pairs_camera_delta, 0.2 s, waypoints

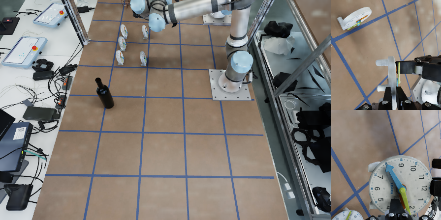R -47 -622 1260, -34 89 31, -28 21 -93, 0. L -50 -581 1203, 28 -21 94, 33 -90 -30, 10. Camera 1008, 4 -48 -88

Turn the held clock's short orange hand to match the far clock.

R: position x=-6 y=+0 z=-6 rotation rx=+0.1 ry=+0.1 rz=+0.0 grip=+1 | L: position x=+0 y=+0 z=+0 grip=-10
